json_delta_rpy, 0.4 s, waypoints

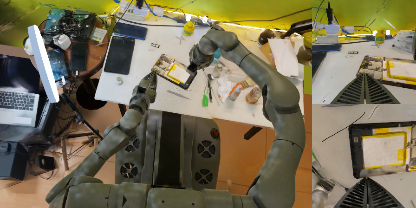R 642 -90 19, 20 6 -98, 48 86 15, 0. L 589 96 18, 90 -22 -37, -24 -97 0, 0. Camera -24 49 1215, 36 2 -93, 8 -100 1

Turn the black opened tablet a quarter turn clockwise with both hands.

{"right": {"position": {"x": -20.1, "y": 0.9, "z": -0.5}, "rotation": {"roll": 1.9, "pitch": 3.5, "yaw": -17.4}}, "left": {"position": {"x": 40.9, "y": 8.0, "z": -0.7}, "rotation": {"roll": 0.0, "pitch": 0.4, "yaw": 0.2}}}
